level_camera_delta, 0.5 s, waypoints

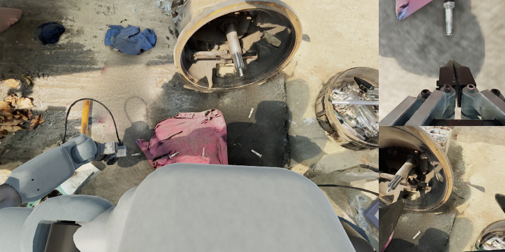R 502 651 306, -28 57 77, 94 -1 34, 101. L -305 1145 127, 21 98 4, 15 0 -99, 2. Camera 1187, 0 97 22, 100 0 0

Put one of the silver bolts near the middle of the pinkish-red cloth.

L528506506500500499518
